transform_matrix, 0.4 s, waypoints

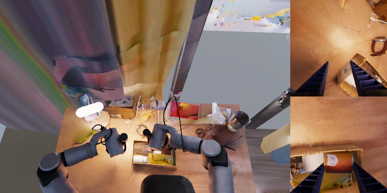R 373 -86 70, 10 -23 -97, -6 -97 23, 61. L 370 198 125, 22 7 -97, 69 -72 10, 51. Camera 72 35 1328, 46 1 -89, 3 -100 0
right matrix: 0.993 -0.064 0.096 0.373 -0.040 -0.972 -0.233 -0.086 0.108 0.228 -0.968 0.070; gripper: 0.061
left matrix: 0.690 0.690 0.218 0.370 0.694 -0.717 0.073 0.198 0.207 0.101 -0.973 0.125; gripper: 0.051

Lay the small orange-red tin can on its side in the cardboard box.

right matrix: 0.994 -0.051 0.094 0.371 -0.028 -0.973 -0.230 -0.086 0.103 0.226 -0.969 0.060; gripper: 0.021
left matrix: 0.691 0.690 0.218 0.371 0.693 -0.717 0.073 0.198 0.207 0.100 -0.973 0.126
